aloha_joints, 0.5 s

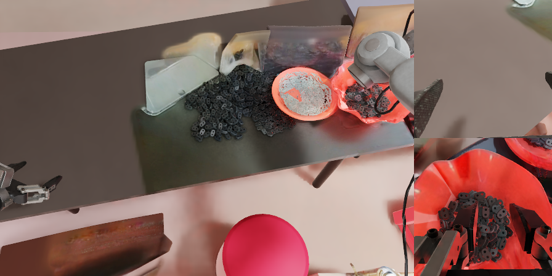R joints 22 50 -70 61 143 1 69, 694 -457 116, 32 -49 -81, -84 -54 0, 36. L joints -44 17 102 -107 -66 12 16, 438 437 122, 72 -27 -64, -35 -94 0, 99. Camera 159 3 855, 45 4 -89, 2 -100 -4
[-0.766, 0.304, 1.780, -1.872, -1.155, 0.202, 0.274, 0.99, 0.383, 0.864, -1.230, 1.059, 2.496, 0.014, 1.208, 0.36]

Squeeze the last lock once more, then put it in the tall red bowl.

[-0.766, 0.304, 1.780, -1.872, -1.155, 0.202, 0.274, 1.00, 0.403, 0.379, -1.268, 1.833, 2.155, -0.077, 1.048, 0.79]
